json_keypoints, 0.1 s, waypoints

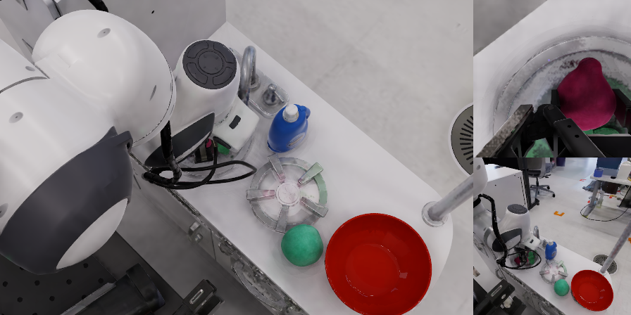R 550 145 -10, -2 17 -99, 53 84 13, 55. Camera 322 -206 1036, 23 24 -94, 72 -69 0
{"arm": {"points": [552.9, 124.5, 108.5, 530.2, 113.5, -14.6, 569.7, 176.0, -4.8]}}

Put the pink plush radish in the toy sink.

{"arm": {"points": [555.3, 124.9, 102.4, 526.5, 106.9, -21.6, 575.6, 184.3, -9.8]}}
